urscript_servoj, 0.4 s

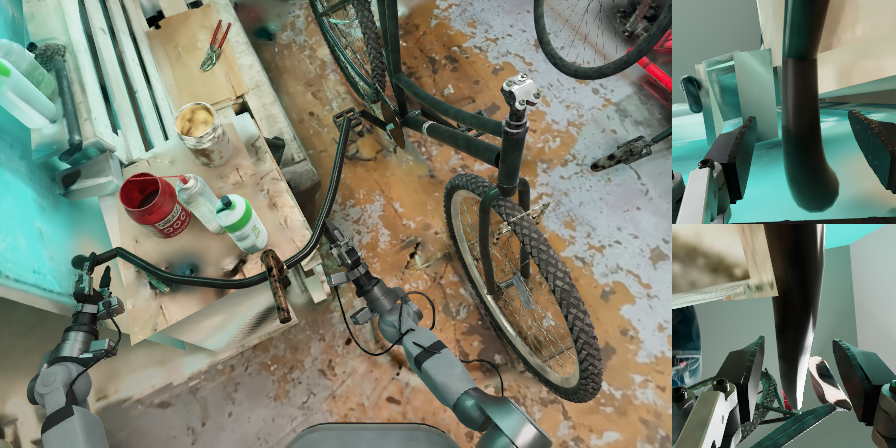R joints -47 83 -16 52 -69 9 53, 545 105 17, 75 55 38, -20 -35 91, 47. L joints 84 -55 -62 -76 54 -29 -1, 449 647 19, 96 14 -24, -23 -5 -97, 58. Camera 147 -9 997, 38 8 -92, 3 -100 -8
servoj([-0.8266, 1.4557, -0.2779, 0.9026, -1.2089, 0.1590, 0.9202]) # right
rq_move(135) # right
servoj([1.4697, -0.9667, -1.0903, -1.3239, 0.9448, -0.5102, -0.0144]) # left
rq_move(107) # left

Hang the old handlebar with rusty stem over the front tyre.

servoj([-0.7761, 1.4801, -0.3165, 0.8673, -1.1670, 0.1425, 0.9058]) # right
rq_move(252) # right
servoj([1.4022, -0.9338, -1.0300, -1.2601, 0.9411, -0.4960, -0.0280]) # left
rq_move(213) # left
